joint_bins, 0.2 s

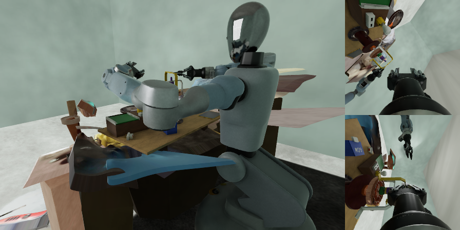R joints -100 -18 77 136 12 -16 10, 474 -33 951, 73 69 1, -2 1 100, 4. L joints -56 -3 76 -102 113 24 -38, 509 215 998, 51 -85 11, 62 46 64, 51. Camera -327 901 1052, 63 -72 -29, -75 -66 -1

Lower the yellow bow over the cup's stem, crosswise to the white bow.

127 129 127 128 128 128 127 0 128 128 128 128 128 128 128 125
